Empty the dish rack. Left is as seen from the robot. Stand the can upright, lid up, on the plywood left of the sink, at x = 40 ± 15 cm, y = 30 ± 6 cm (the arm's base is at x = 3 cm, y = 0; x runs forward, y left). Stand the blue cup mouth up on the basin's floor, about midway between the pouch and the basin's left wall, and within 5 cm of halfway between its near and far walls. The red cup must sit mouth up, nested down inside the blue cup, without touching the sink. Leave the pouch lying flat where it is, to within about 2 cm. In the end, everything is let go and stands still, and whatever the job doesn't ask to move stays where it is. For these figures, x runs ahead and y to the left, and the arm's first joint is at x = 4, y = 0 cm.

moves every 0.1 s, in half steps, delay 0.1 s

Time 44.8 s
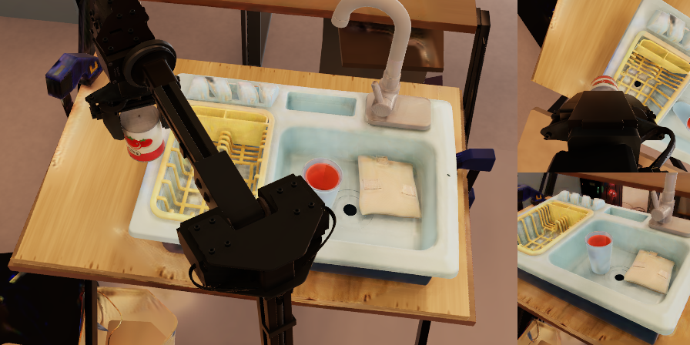C555 R464642369498600501405498469044

R431496524
R453502512
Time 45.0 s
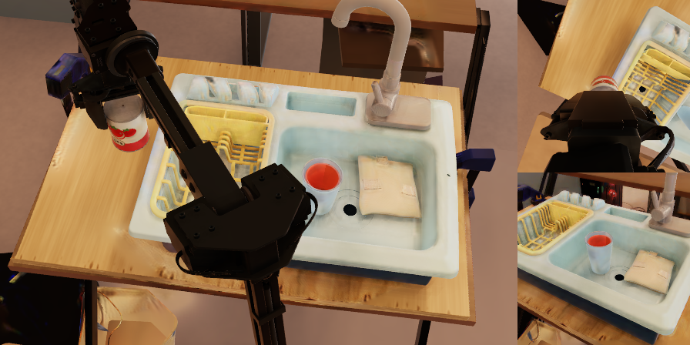C555 R459641372498600502405498470044

R457512514
R444516519
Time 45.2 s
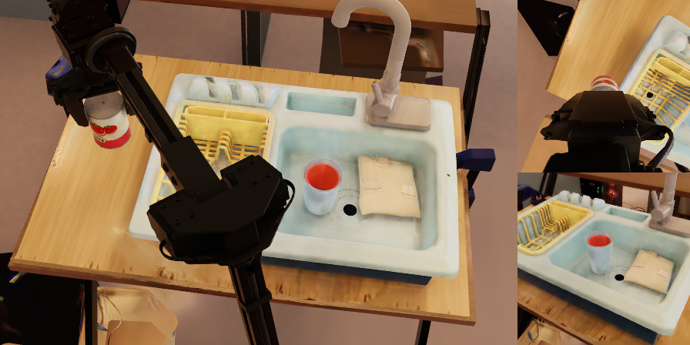C555 R454642373498600501405498469044

R436522522
R456548511
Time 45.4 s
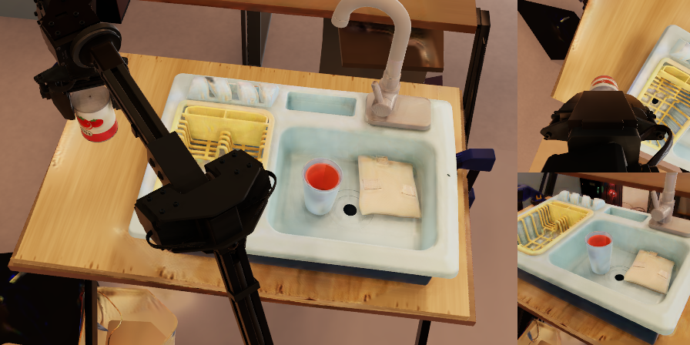C555 R448643376497600502405498469044

R475568502
R487570501
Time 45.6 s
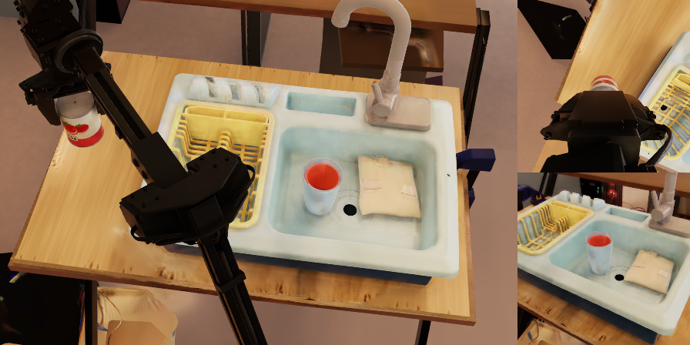C555 R444648377498600501405498468044

R494570499
R499564497
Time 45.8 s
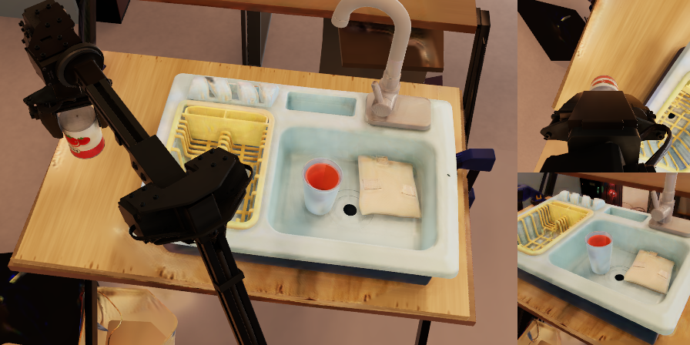C555 R443656378498600501405498469044

R500554496
R501540498
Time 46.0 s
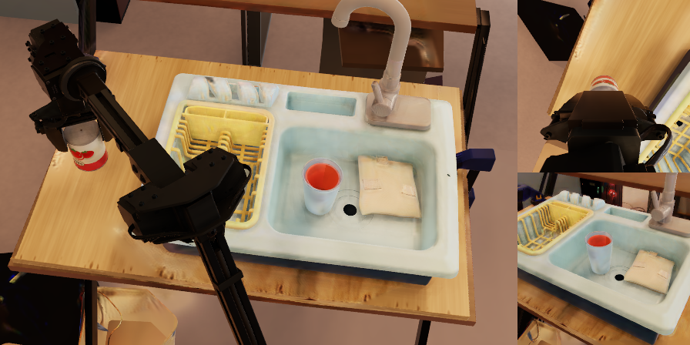C555 R443662378498600501405499468044

R499522497
R501518498
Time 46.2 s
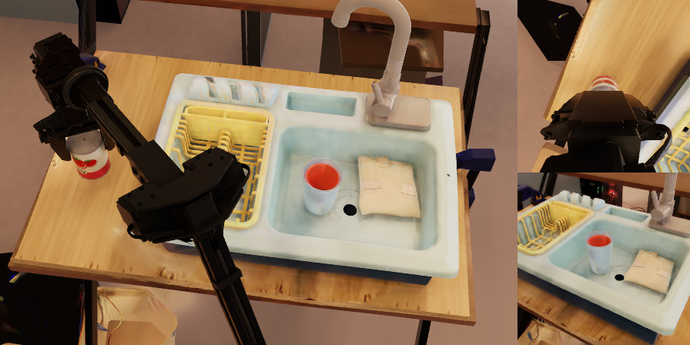C555 R443666378499600500405499468044

R498522499
R501520498
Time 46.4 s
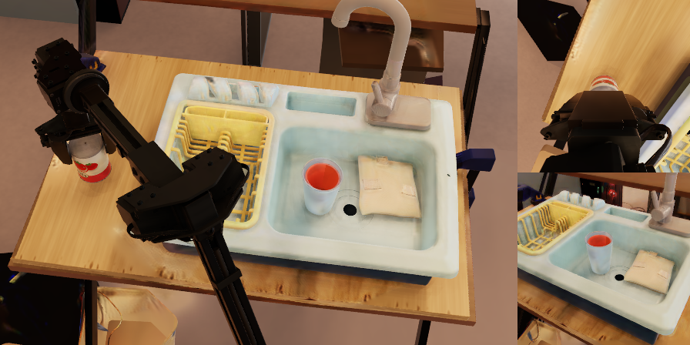C555 R443668378498600501405499468044

R499516497
R498514499
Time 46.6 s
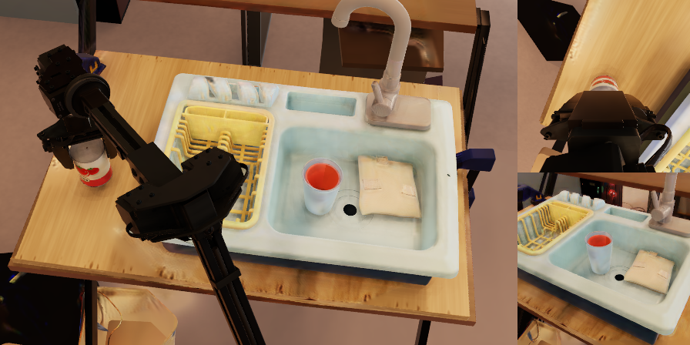C555 R443670378499600500405499468044

R500512500
R501516498
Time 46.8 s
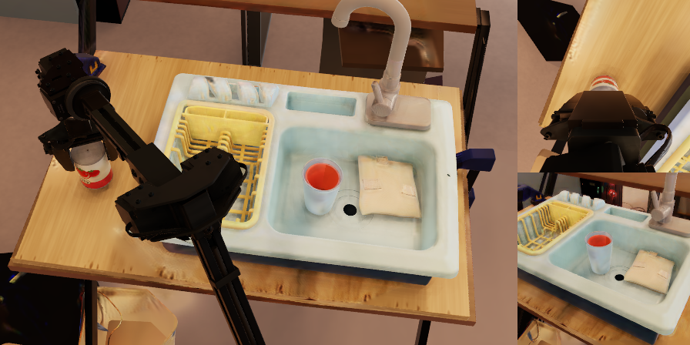C555 R443672378499600501405499468044

R501514498
R501508498
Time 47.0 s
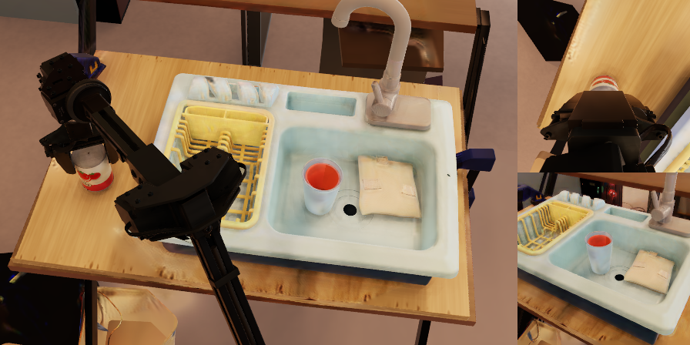C555 R443673378499600500405499468044

hold
hold
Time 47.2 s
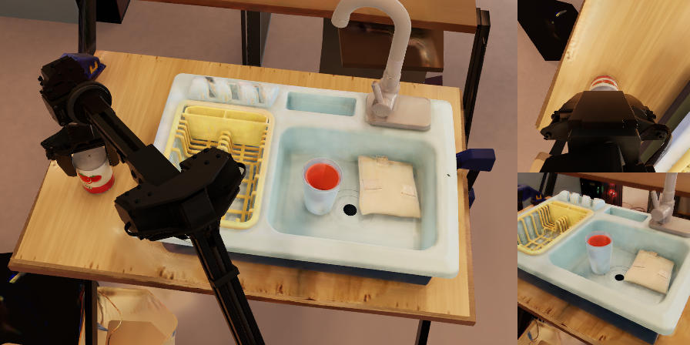C555 R443674378499600500405499468044

R497496501
hold
R500500500500502500514
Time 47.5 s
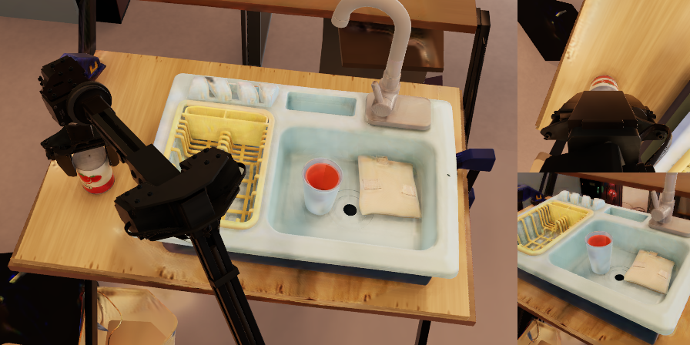C555 R443674378499600500405499468044

R500498500500500500509
R500498500500500500507
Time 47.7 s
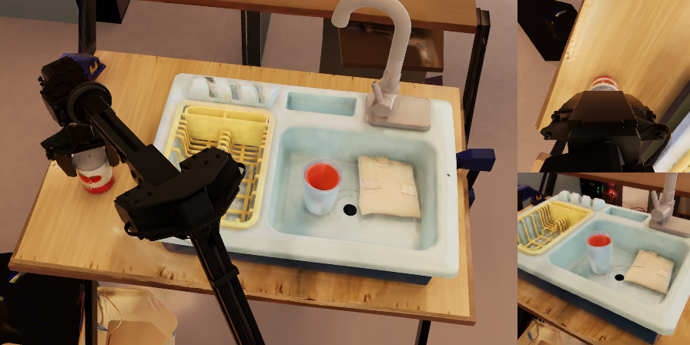C555 R443674378499600500405499469047

hold
hold
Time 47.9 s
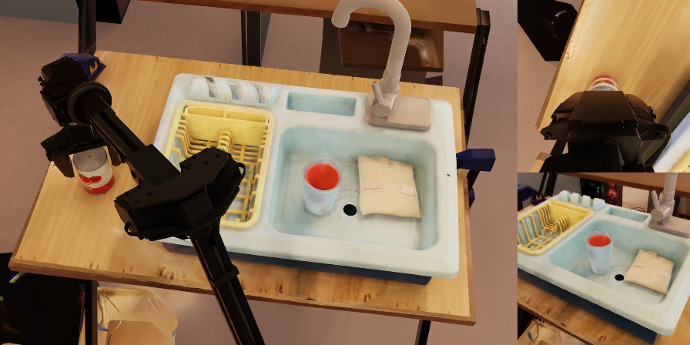C555 R443674378499600500405499469051

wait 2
R500476500
R500450500
R500430500
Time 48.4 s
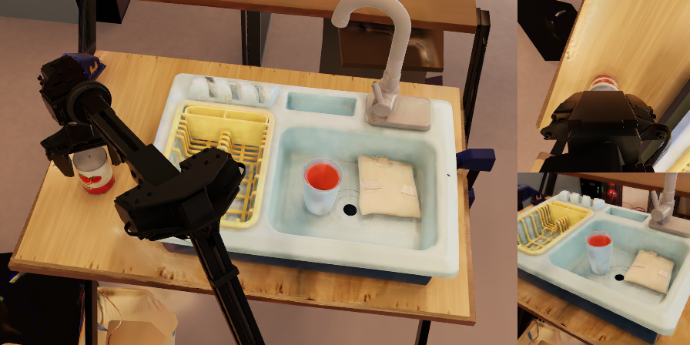C555 R443673378499600499405499469051

R499418502
R499414502
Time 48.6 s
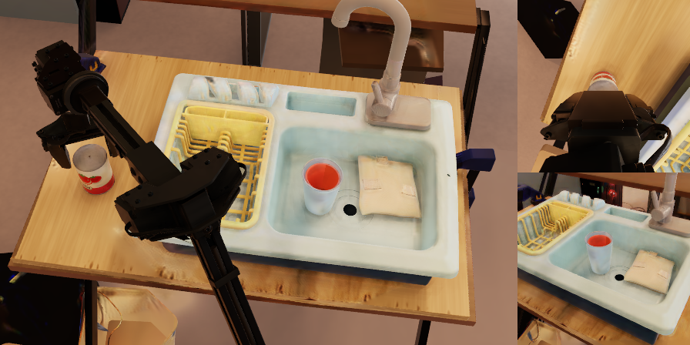C555 R443667378500600498405500469051

R497424501
R497454501
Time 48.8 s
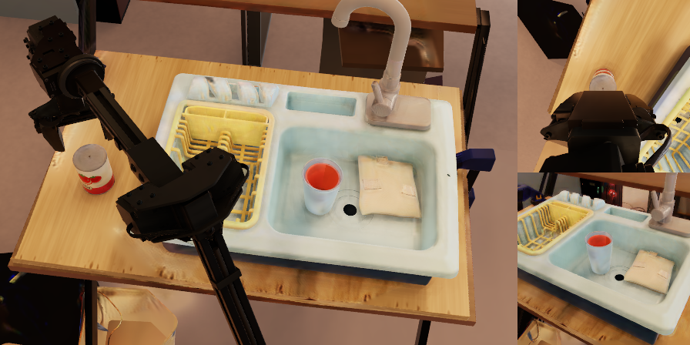C555 R443659378500600499405499470051

R498482499
R499496497
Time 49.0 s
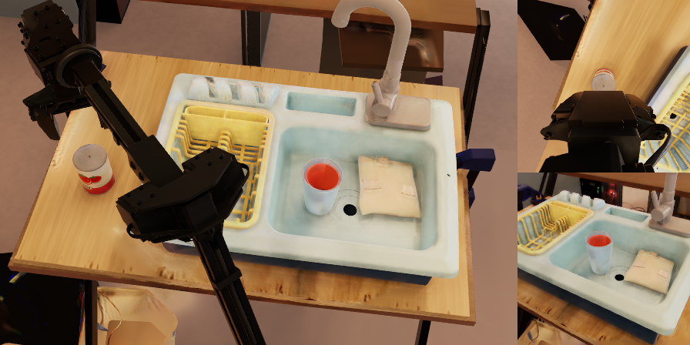C555 R443655378499600500405499470051

R499494497
R500496496
R499498497
hold
R499496497
hold
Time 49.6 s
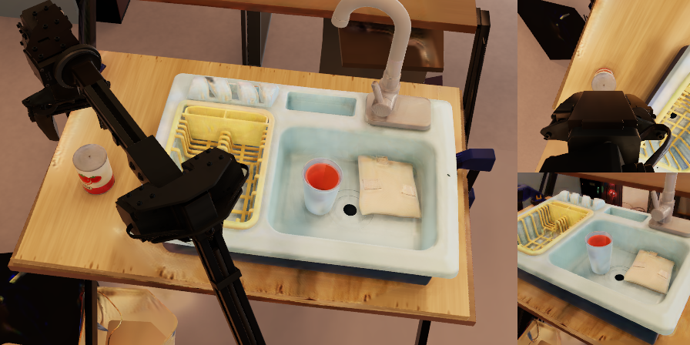C555 R443655378499600500405499469051

hold
hold
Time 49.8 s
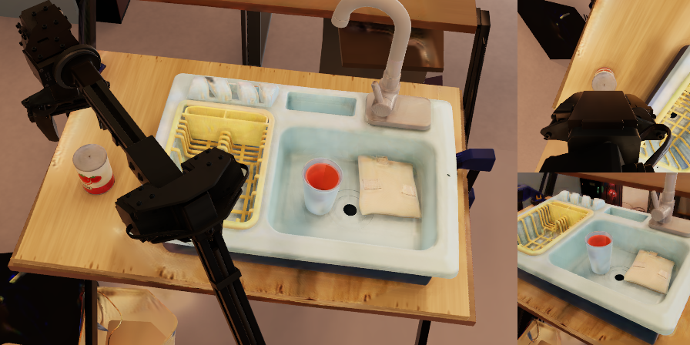C555 R443655378499600499405499469051

hold
hold
